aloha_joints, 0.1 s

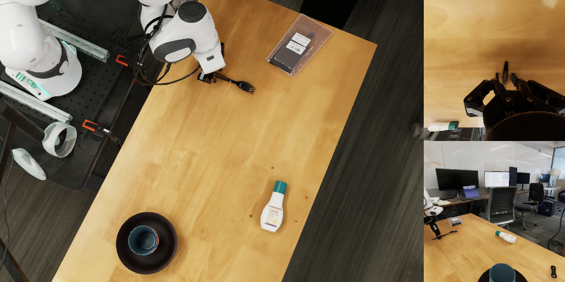R joints 47 37 -14 -144 -12 189 46, 402 240 13, 20 1 -98, -2 100 0, 40. Camera 648 -285 1420, -11 22 -97, 90 44 0
[0.816, 0.643, -0.253, -2.507, -0.202, 3.305, 0.795, 0.46]

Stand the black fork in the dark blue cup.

[0.816, 0.643, -0.253, -2.507, -0.202, 3.305, 0.795, 0.00]
